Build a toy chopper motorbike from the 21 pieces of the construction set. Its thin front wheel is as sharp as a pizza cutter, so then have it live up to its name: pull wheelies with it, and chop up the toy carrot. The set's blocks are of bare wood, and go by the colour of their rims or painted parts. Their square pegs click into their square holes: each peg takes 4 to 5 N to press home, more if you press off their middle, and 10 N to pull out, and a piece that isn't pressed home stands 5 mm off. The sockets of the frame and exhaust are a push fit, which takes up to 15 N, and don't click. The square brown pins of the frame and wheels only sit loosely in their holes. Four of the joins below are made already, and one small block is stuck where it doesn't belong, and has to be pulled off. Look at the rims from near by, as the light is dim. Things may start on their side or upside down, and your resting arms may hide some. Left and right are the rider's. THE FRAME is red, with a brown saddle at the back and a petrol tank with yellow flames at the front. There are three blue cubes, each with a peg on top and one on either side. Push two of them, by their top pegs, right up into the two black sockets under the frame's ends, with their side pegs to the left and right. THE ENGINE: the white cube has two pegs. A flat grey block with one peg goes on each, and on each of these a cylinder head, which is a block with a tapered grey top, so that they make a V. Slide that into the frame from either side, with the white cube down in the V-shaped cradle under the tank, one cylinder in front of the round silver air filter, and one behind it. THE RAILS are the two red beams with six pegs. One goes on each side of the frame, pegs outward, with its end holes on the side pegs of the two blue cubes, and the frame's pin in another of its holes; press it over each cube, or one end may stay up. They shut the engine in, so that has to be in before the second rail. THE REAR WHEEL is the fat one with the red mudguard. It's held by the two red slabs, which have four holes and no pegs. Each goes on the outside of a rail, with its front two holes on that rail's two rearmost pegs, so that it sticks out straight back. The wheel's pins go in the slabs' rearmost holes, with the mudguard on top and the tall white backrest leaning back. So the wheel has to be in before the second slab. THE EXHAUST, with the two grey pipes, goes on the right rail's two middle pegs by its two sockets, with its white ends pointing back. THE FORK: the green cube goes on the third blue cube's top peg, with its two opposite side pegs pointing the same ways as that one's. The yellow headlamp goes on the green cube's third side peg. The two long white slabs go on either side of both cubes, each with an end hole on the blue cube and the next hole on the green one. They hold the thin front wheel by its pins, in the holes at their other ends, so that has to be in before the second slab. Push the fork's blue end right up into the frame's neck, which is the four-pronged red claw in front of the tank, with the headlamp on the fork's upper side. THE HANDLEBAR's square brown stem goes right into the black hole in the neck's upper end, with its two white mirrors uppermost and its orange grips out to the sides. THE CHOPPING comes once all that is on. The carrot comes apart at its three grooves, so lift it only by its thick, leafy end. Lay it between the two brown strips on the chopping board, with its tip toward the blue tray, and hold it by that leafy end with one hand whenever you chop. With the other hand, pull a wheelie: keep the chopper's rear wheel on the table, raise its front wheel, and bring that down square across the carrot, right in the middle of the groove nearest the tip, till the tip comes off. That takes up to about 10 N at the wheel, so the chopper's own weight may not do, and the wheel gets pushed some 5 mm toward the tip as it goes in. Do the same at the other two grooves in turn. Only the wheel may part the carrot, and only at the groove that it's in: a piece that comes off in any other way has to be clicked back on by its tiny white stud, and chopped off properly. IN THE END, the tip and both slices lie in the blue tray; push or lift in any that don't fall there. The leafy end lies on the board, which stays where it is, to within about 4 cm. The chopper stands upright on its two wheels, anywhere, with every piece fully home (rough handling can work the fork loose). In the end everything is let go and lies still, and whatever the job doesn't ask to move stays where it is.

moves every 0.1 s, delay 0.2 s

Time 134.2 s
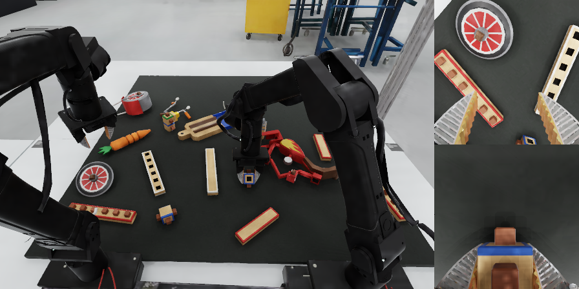C541 R523638365500596473600499496031 L426595363482597519573500569048

R566441490531516489490
R578466492535522486490
R580483500540525486490
R576502506542526487490
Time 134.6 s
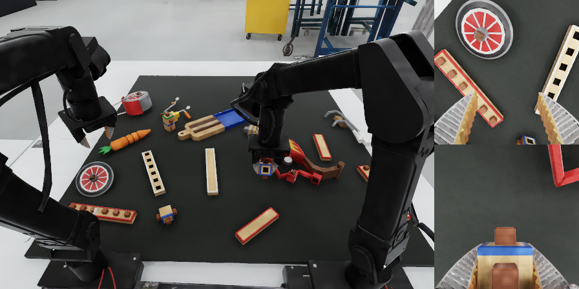C541 R539620356504600496598496483031 L426595363482597519573500569048

R571511512544527488490
R556516519540523490490
R543515524536519493490
R526509530528513495490
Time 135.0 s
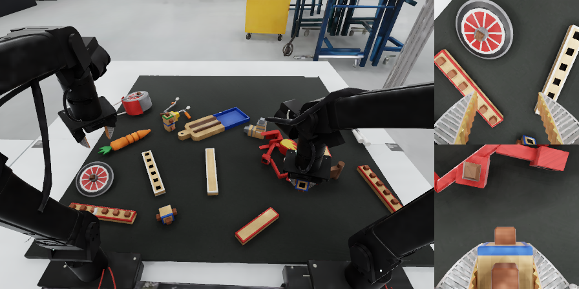C541 R561628348519596521591491459031 L426595363482597519573500569048

R516504531523509497490
R508496531519506498490
R508497524515505498490
R508494519512505498490
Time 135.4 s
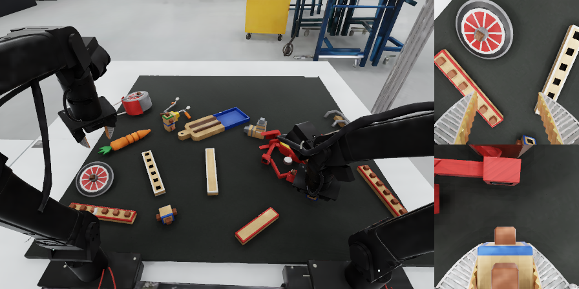C541 R566635351523591534587496452031 L426595363482597519573500569048

R508491516510504497490
R508490515509504497490
R509490513508504497490
R509491513507504497490
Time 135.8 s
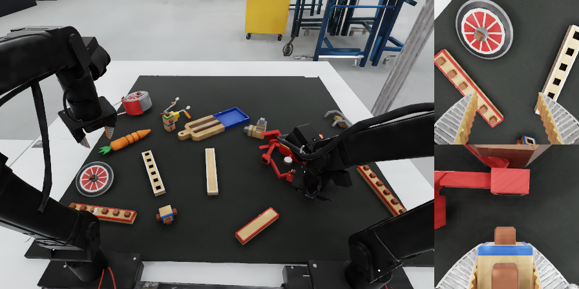C541 R566636352523590537587498451031 L426595363482597519573500569048

R509491512507504497490
R509491512507504497490
R508490512508503497490
R508490512507503497490
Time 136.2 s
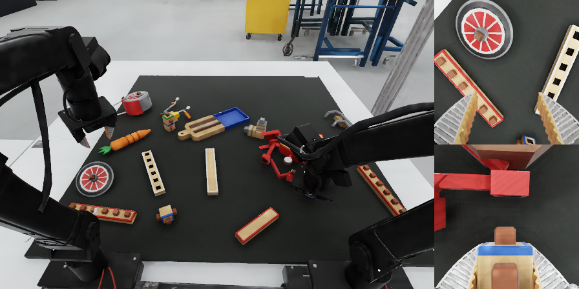C541 R566636352523590537587498451031 L426595363482597519573500569048

R508490512507503497490
R508490511507503497490
R509490511507503497490
R509490511507504497490
R509490511507503497490
R508490511507503497490
R508490511507503496490
R508490511507503496490
R508490511507503497490
R508490511507503497490
R508490511507503497490
R508490511507503497490
R508490511507503497490
R508490511507503497490
R507491510506503497490
